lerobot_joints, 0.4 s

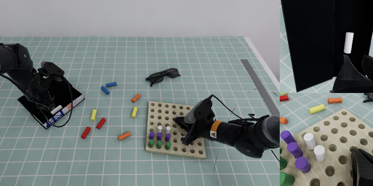R joints 16 109 -28 -37 -46 10, 331 -114 25, 58 60 -55, 71 -70 -1, 0. L joints 0 107 -74 -2 55 44, 372 321 60, 7 0 -100, -64 -77 -5, 25. Camera 25 32 554, 63 -2 -78, -2 -100 2
{"right_j1.pos": 15.6, "right_j2.pos": 108.6, "right_j3.pos": -27.9, "right_j4.pos": -36.6, "right_j5.pos": -46.4, "right_j6.pos": 9.9, "right_grip.pos": 0, "left_j1.pos": 0.0, "left_j2.pos": 106.9, "left_j3.pos": -73.7, "left_j4.pos": -1.8, "left_j5.pos": 54.6, "left_j6.pos": 43.9, "left_grip.pos": 25}

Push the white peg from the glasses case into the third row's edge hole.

{"right_j1.pos": 15.8, "right_j2.pos": 108.4, "right_j3.pos": -28.3, "right_j4.pos": -37.4, "right_j5.pos": -44.5, "right_j6.pos": 10.8, "right_grip.pos": 0, "left_j1.pos": -2.8, "left_j2.pos": 115.5, "left_j3.pos": -82.8, "left_j4.pos": -2.0, "left_j5.pos": 58.0, "left_j6.pos": 43.4, "left_grip.pos": 21}
